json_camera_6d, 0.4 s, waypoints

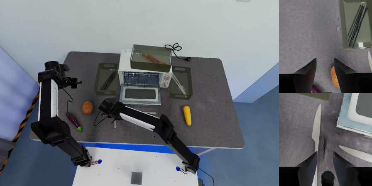R -149 120 951, -11 7 99, 98 -18 13, 29. L -406 -52 882, 1 5 100, 100 5 -1, 35. Camera 939, 2 -52 -85
{"right": {"position": [-0.149, 0.120, 0.951], "rotation": [-0.186, -0.982, 0.044, 0.976, -0.180, 0.125], "gripper": 0.029}, "left": {"position": [-0.406, -0.052, 0.882], "rotation": [0.046, -0.997, 0.055, 0.999, 0.045, -0.008], "gripper": 0.035}}

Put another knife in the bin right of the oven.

{"right": {"position": [-0.171, 0.126, 0.950], "rotation": [-0.160, -0.987, 0.025, 0.983, -0.156, 0.098], "gripper": 0.030}, "left": {"position": [-0.406, -0.052, 0.882], "rotation": [0.047, -0.997, 0.054, 0.999, 0.046, -0.009], "gripper": 0.035}}
